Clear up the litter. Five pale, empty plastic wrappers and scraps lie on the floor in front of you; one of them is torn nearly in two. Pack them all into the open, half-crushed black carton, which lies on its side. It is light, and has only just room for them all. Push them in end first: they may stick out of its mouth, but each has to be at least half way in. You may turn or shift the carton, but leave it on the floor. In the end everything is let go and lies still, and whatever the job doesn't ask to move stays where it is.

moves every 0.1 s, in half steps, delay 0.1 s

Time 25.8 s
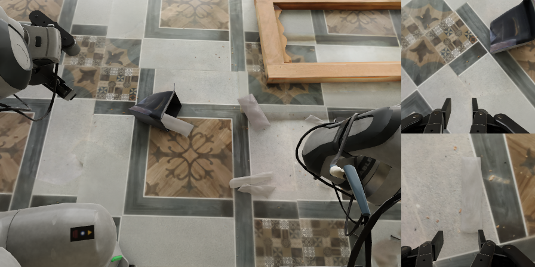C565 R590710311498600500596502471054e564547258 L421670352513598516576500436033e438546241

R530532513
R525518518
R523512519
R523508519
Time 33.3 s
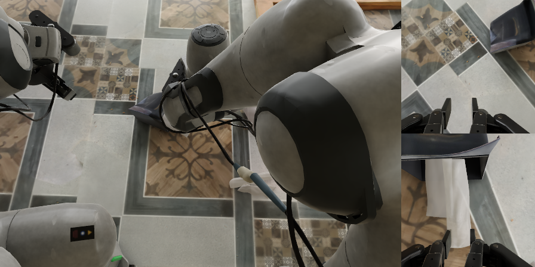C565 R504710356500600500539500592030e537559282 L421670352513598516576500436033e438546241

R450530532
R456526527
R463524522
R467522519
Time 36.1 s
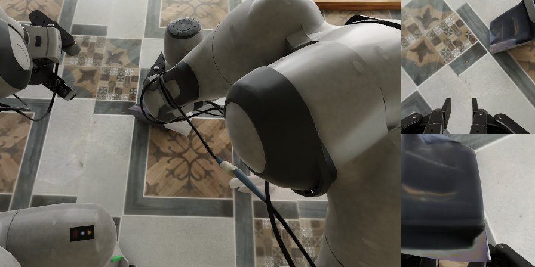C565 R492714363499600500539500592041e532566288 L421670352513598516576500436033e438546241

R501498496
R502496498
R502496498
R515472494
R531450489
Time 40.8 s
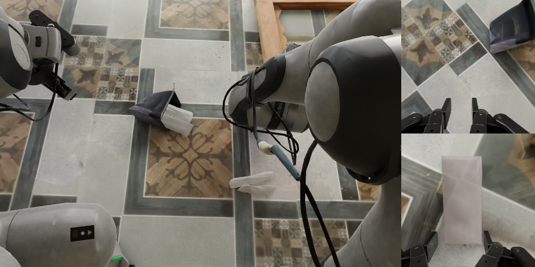C565 R550718355497600504591501542068e550559285 L421670352513598516576500436033e438546241

R503500506502500500460
R501496506500500500460
R500492498500500500460
R493466493498496498460
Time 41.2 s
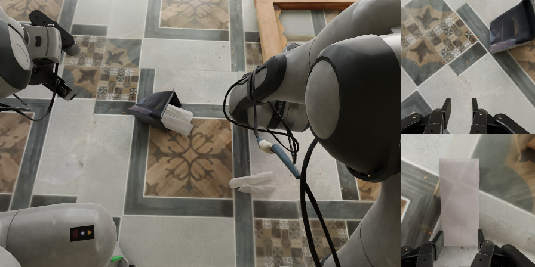C565 R550718356497600505591500541052e550559286 L421670352513598516576500436033e438546241

R488440490498494498460
R456410477498472498460
R429388461500454498490
R391408440500432498490
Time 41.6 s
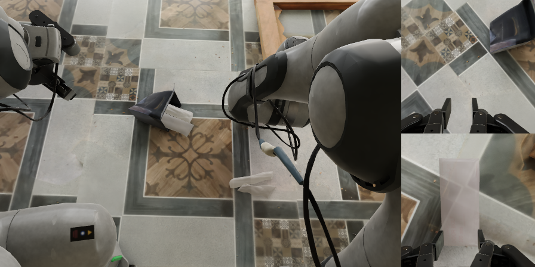C565 R547713357497600505588501548052e550557282 L421670352513598516576500436033e438546241

R366440420500420500490
R355484416500416498490
R360518419497418496490
R389532441499436496490
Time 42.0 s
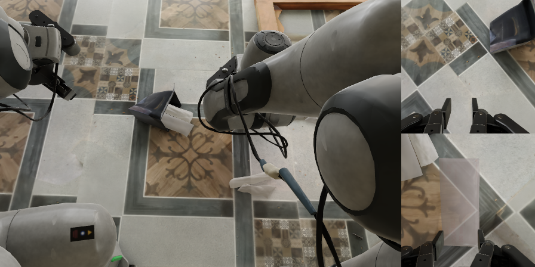C565 R526705349494600503563501577052e547552273 L421670352513598516576500436033e438546241

R415536463502454498490
R457528483502474498490
R485518494502486498490
R500508502504492497490
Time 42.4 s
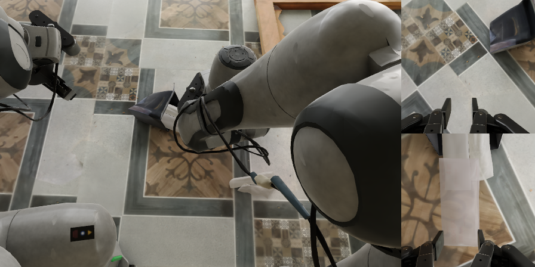C565 R512709343493600501544502590052e543554275 L421670352513598516576500436033e438546241

R503502506504496497490
R503500506
R503500504
R503500504
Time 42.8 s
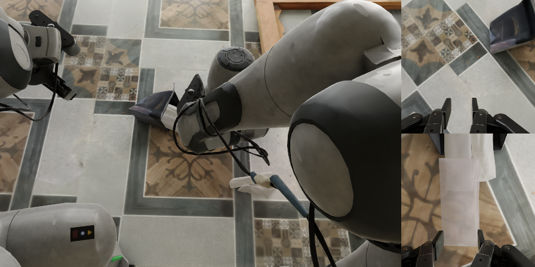C565 R512710343494600501543502590052e543554276 L421670352513598516576500436033e438546241

hold
hold
hold
hold
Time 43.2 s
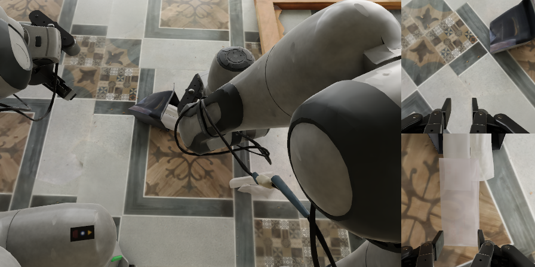C565 R512710344494600502542500591052e543554276 L421670352513598516576500436033e438546241

hold
hold
hold
hold
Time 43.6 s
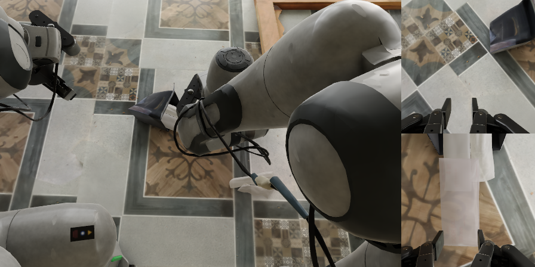C565 R512710343495600502542500591052e542554276 L421670352513598516576500436033e438546241

R481500507
R460502516500498500490
R437504524
R424508530
R424512530
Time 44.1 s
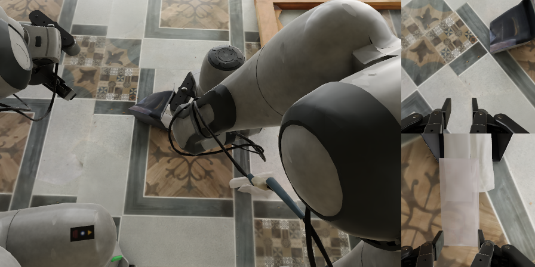C565 R506710346494600504542499591052e540555277 L421670352513598516576500436033e438546241

R429514527
R443514523493500497490
R451512522493500497490
R461508520
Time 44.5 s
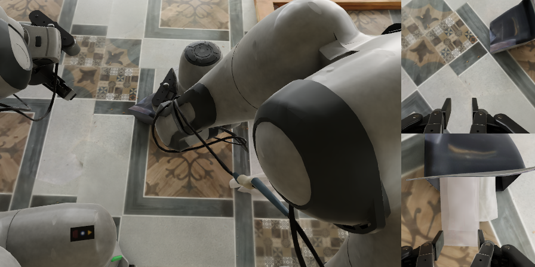C565 R496711349494600504541499591052e536558280 L421670352513598516576500436033e438546241

R466506517
R474504514
R477502510
R481502507
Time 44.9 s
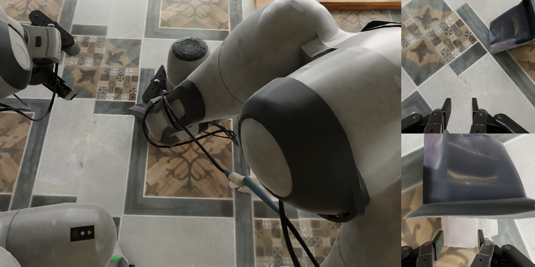C565 R490712352494600504541499591052e534561283 L421670352513598516576500436033e438546241

R483502507
R487500506
R488500504
R494500501
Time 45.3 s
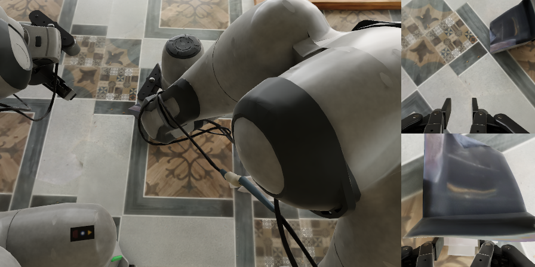C565 R488712353494600504542499591052e532562284 L421670352513598516576500436033e438546241

hold
hold
hold
hold
